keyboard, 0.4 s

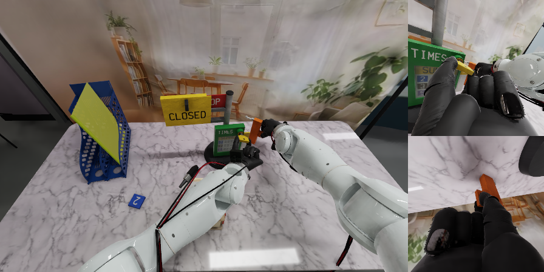R 276 618 595, -62 67 41, -55 0 -84, 7, tips 25 -128 191, 22 -148 190, -3 -121 122, 12 -123 89, 27 -118 103. L 154 502 454, -9 -15 98, 91 40 14, 41, tips -20 109 220, -24 160 202, -22 118 121, -8 119 114, 8 117 107. Camera 704, 0 73 68, 100 0 0

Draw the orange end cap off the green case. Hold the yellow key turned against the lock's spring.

R> x7 L> a2 w1 i1 l14 x41
